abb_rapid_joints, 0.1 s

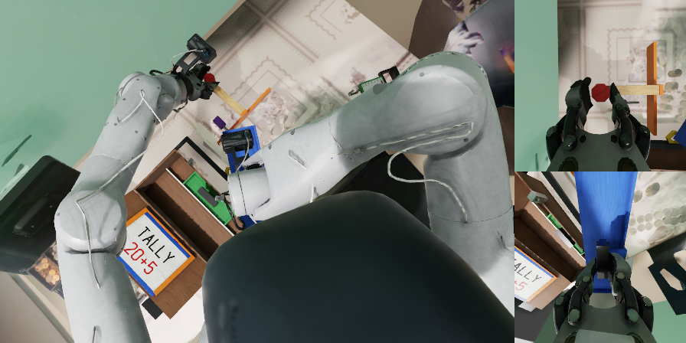R joints 36 -91 -42 -113 123 41 -24, 299 -1 191, 20 2 -98, -9 -99 -4, 19. L joints 7 -82 22 -37 6 -29 -15, 606 14 137, 33 -58 -74, -87 -49 0, 30. Camera 190 20 1054, 15 -5 -99, -32 -95 0
T_ROB_R: MoveAbsJ [35.8,-90.6,-42.3,-113.4,122.8,40.7,-23.9], vmax, fine, tool0;
T_ROB_R: g_MoveTo 19.5;
T_ROB_L: MoveAbsJ [6.7,-81.5,22.5,-36.8,5.9,-29.0,-14.8], vmax, fine, tool0;
T_ROB_L: g_MoveTo 30.3;

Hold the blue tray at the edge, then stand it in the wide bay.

T_ROB_R: MoveAbsJ [38.3,-88.2,-46.1,-117.4,128.6,36.2,-28.2], vmax, fine, tool0;
T_ROB_R: g_MoveTo 0.0;
T_ROB_L: g_MoveTo 0.0;
